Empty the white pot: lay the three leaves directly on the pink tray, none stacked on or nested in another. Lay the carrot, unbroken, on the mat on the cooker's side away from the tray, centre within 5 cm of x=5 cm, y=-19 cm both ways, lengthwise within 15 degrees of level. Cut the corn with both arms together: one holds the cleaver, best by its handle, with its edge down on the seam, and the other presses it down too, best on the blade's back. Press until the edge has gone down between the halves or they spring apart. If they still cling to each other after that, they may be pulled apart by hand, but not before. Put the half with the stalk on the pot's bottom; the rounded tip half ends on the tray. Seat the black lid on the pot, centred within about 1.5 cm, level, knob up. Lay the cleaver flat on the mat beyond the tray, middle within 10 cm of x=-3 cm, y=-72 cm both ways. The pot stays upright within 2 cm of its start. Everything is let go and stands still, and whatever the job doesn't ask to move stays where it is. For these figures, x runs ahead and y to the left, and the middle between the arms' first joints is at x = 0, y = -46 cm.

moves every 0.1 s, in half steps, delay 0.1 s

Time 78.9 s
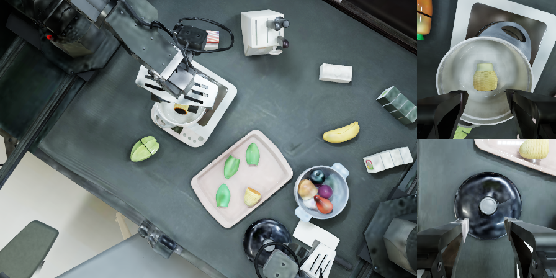C584 R536670205469593521445500416042 L484657288501600500405501531043

R481520515 L447470505499508499500
R484518509 L426484505500512500500
R490512507 L435496505500510500500
R494508505 L433500510501510501500
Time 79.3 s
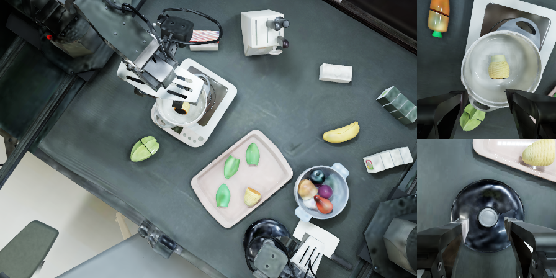C584 R533673206469593521446500416042 L475652288503600498407503536043

R496506504 L423502513501510504500
R497506506 L414502513501510504500
R497508506 L410502514501512501500
R497508506 L409504516501512501500
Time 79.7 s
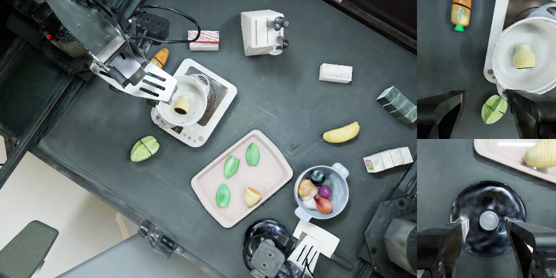C584 R533674206468593520446500416042 L463650290502600497409503541043

R498508504 L413504514503512503500
R501506504 L411504516503512503500
R501504504 L411506516503512503500
R501502504 L417506516503512503500
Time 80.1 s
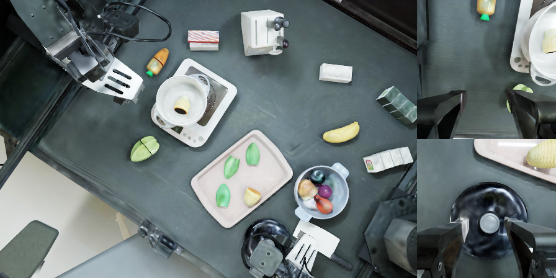C584 R532675206468593520447500415042 L448649291503600496412504547043

R503500503 L441508513504508502500
R503500503 L451510515506508503500
L455510513506508503500
R503500503 L457510512506506503500
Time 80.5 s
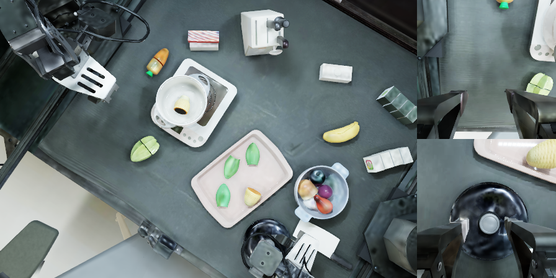C584 R532676207468593520446500416042 L439648292502600496414504551043

L463510512506506503500
L470510511504504502500
L473510511504504502500
L477512510506504503500
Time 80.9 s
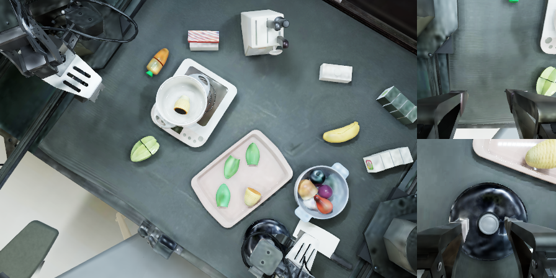C584 R532676207468593521446500416042 L434648292502600495415504553043

L477512510506504503500
L478512512507502502500
L480510510504502502500
R501500499500500500470 L487512509504502502500
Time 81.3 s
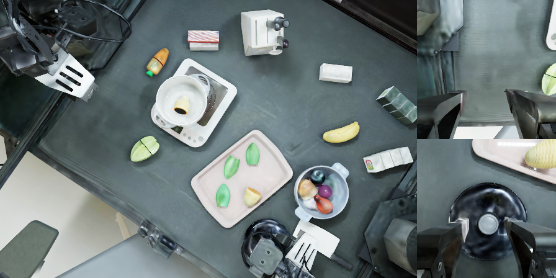C584 R532676207468593521446500416042 L431648292501600496416504554043

R503500500500500500470 L490514509506502503500
R500500500500500500481 L494514508507502502500
R500500500500500500488 L494514508507502502500
R500500500500500500488 L495512507
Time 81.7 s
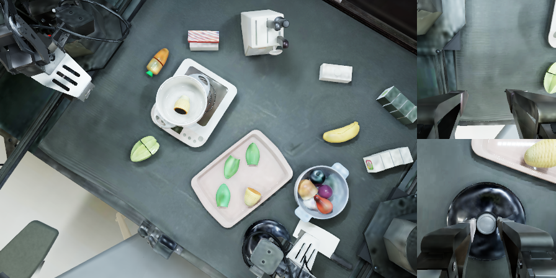C584 R532676207468593521446500416025 L431648293501600496416503555043

R499500499500500500488 L495512507
L497510506
L498506504
L498504504
L499502501
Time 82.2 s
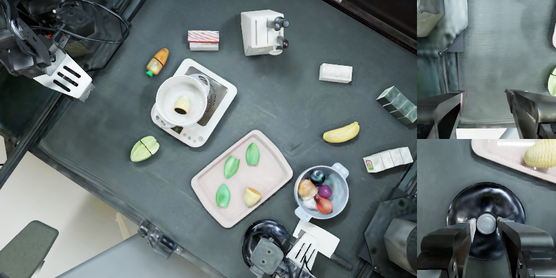C584 R532676207468593521445500416025 L430649294501600498416502555043

hold
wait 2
R499484501
R496466501
R487438504
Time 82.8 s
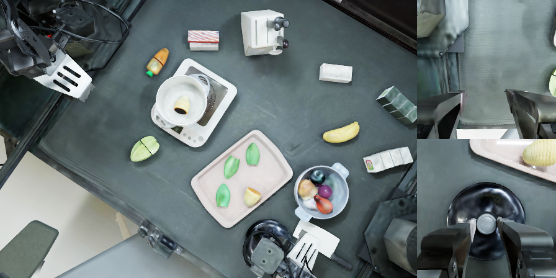C584 R533674207470593521445501416025 L430649294501600498416502555043

R480418508
R472418526
R466424539
R458444557
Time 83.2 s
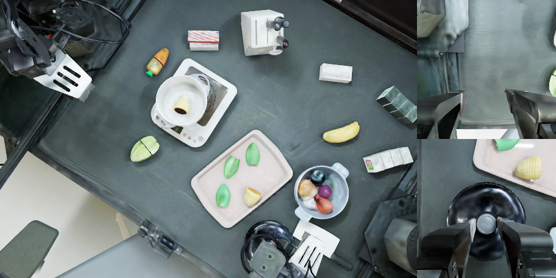C584 R530662210470593521446502416025 L430649294501600498416502555043

R454458566
R458472560
R456480562
R453480564
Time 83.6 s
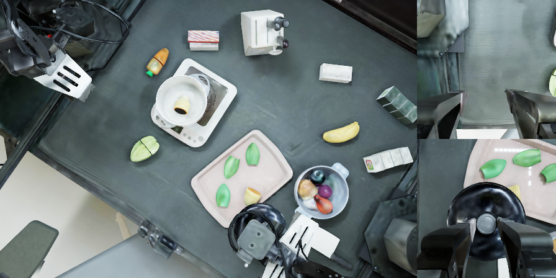C584 R524657221469593521446501416025 L430649294501600498416502555043

R453480573
R453478576
R451478577
R451478574
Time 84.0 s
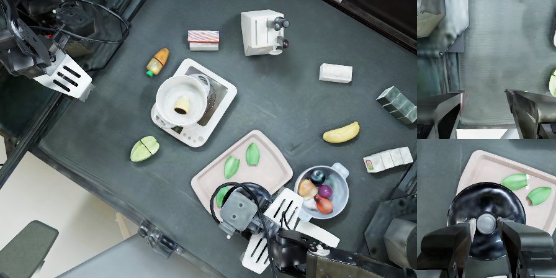C584 R517654233470593521446501416025 L430649294501600498416502555043

R450478575
R450478575
R453476576
R451476577
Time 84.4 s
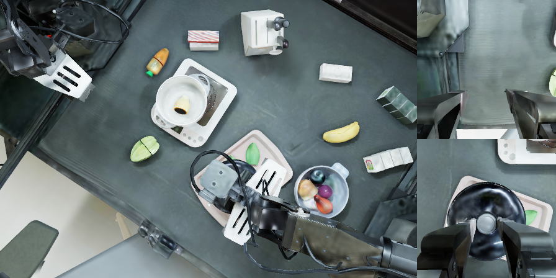C584 R510652246470593521446501416025 L430649294501600498416502555043

R451476577
R451474577
R451476577
R450476578
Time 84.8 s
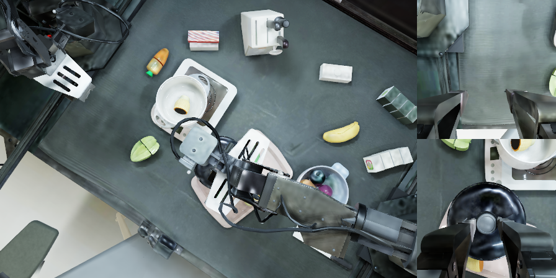C584 R502650258470593521446501416025 L430649294501600498416502555043

R452478578
R452480578
R451484580
R451486577
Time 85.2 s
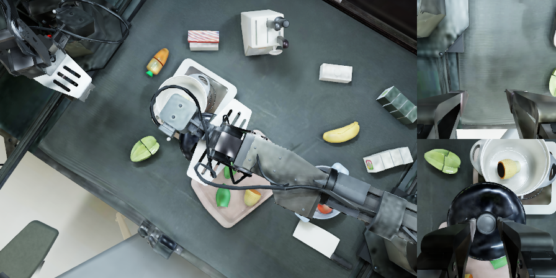C584 R495649271471593520445501416025 L430649294501600498416502555043

R456486573
R460484566
R465482556503500506490
R471482545503500506490
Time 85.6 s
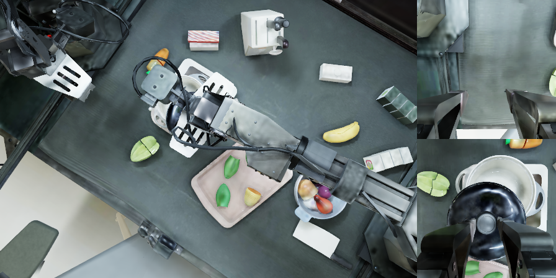C584 R488650281471593520445501416025 L430649294501600498416502555043

R478480536503500506490
R483482529
R486484526
R486486526
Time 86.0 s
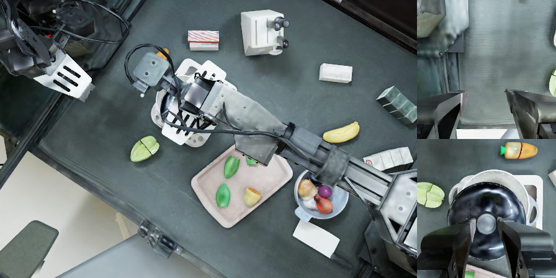C584 R486651285471593520445501416025 L430649294501600498416502555043

R486486523
R488484522
R486484523503500506490
R486482521503498506490
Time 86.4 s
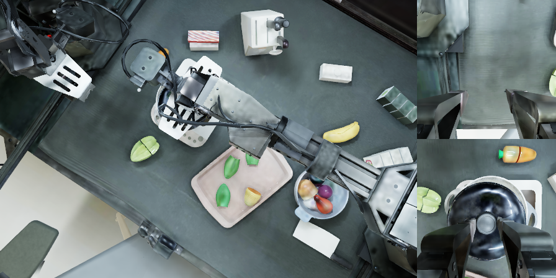C584 R484652288471593520445501416025 L430649294501600498416502555043

R492480518503500506490
R494476514503500506490
R495476510503500506490
R495476510503500506490
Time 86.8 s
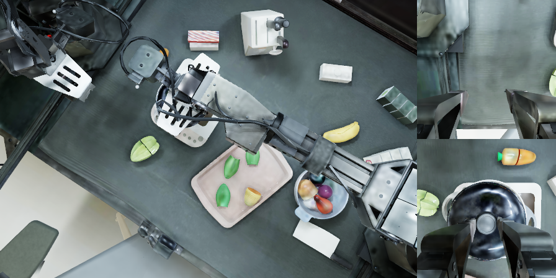C584 R484653289471594520445501416025 L430649294501600498416502555043

R495478510503500506490
R495476510503500506490
R497480508
R498484504
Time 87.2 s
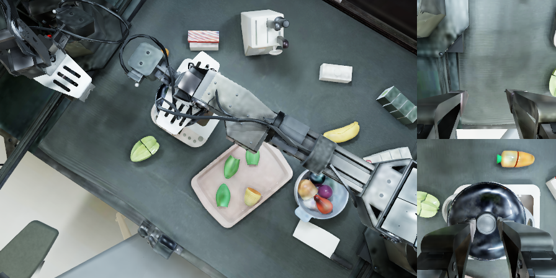C584 R483652290470593520445500416025 L430649294501600498416502555043

R496488501
R499490501
R499490499
R500492500
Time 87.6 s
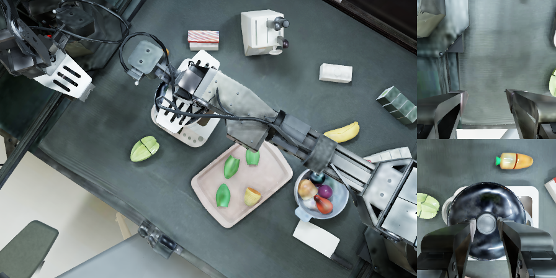C584 R483651290469593521445500416025 L430649294501600498416502555043

R499492499
R499492499
R500492500
R500494500
R499496499
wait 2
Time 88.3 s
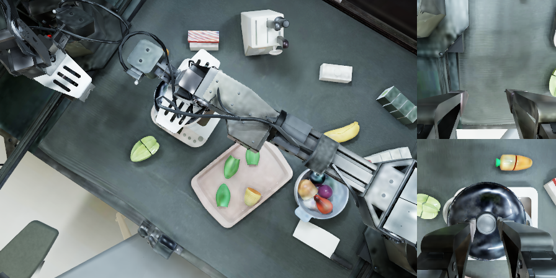C584 R483650290469593521445500416025 L430649294501600498416502555043

hold
R500506500
R501512501
R501518501
R506524500
R506526500
R506520497
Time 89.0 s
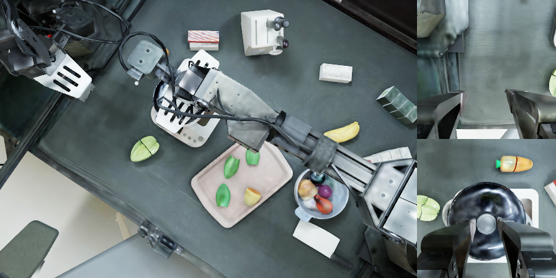C584 R483652290468592522445500416025 L430649294501600498416502555043

R506514500
R506512500
R506512500
R504510499499500499517
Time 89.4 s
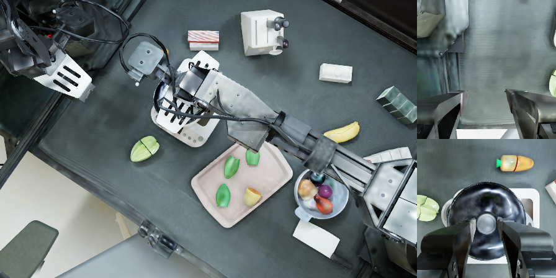C584 R483652290468592522445500416025 L430649294501600498416502555043

R506512500500500497517
R506508500500500497513
R503506500
R503504500
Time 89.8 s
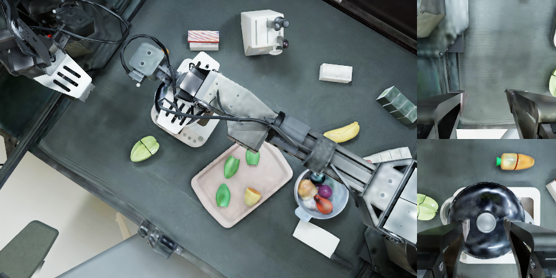C584 R483653290468592521445501416041 L430649294501600498416502555043

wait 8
R504482496
R510462493
R519442485
R528430483
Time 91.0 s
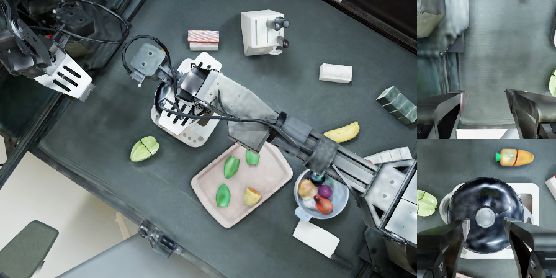C584 R485650289470593521445501416041 L430649294501600498416502555043

R545440475
R558452469
R548468475
R549470474
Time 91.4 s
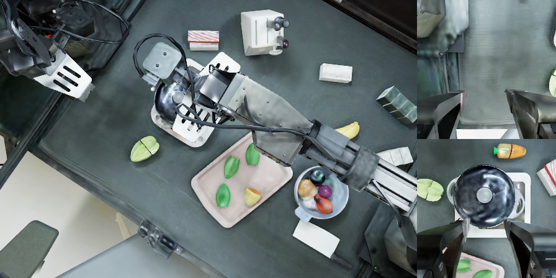C584 R494641284469593521445501416041 L430649294501600498416502555043

R551476473
R551474473
R532484485
R526490487
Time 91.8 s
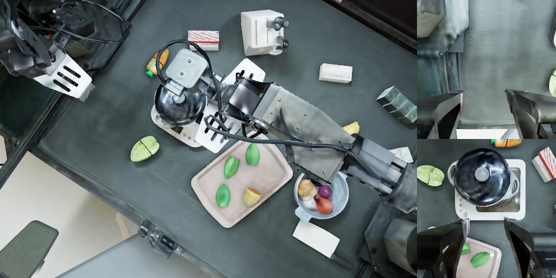C584 R502637280469593522445501416041 L430649294501600498416502555043

R525492488
R525492486
R520492487
R516496491
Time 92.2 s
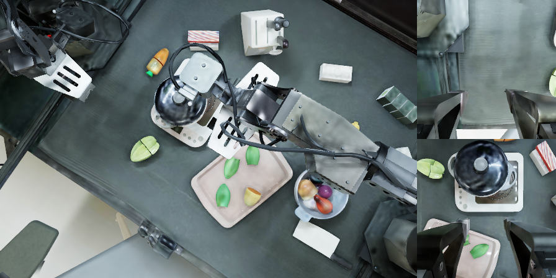C584 R506635278469593522445501416041 L430649294501600498416502555043

R513496494
R513498494
R512498492
R512498492
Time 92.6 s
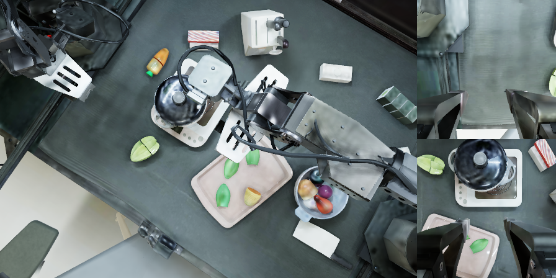C584 R509633277469593522445501416041 L430649294501600498416502555043

R506502495
R503504497
R500506500
R499504501
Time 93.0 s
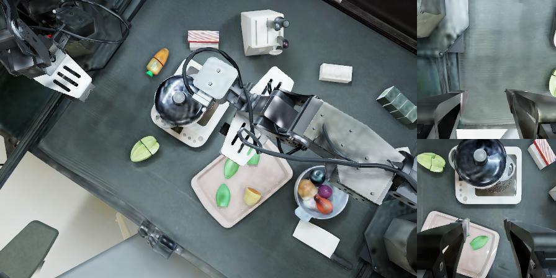C584 R510633276469592522445501416041 L430649294501600498416502555043

R499504501
R497504500
R497504500
R497504500
R499506501
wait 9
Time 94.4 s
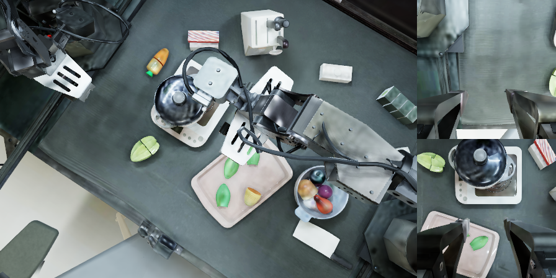C584 R510633276469593522445501416041 L430649294501600498416502555043

hold
hold
hold
hold
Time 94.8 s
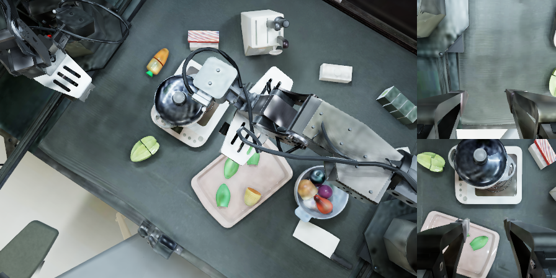C584 R510634276469593521445501416041 L430649294501600498416502555043

hold
hold
hold
hold
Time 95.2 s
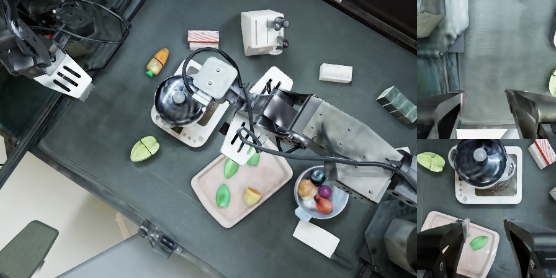C584 R510634276469593521445501416041 L430649294501600498416502555043

hold
hold
hold
hold
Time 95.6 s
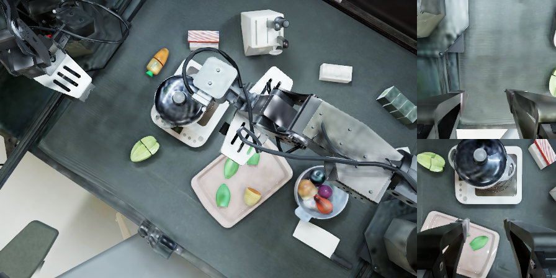C584 R510634276469593521445501416041 L430649294501600498416502555043

done
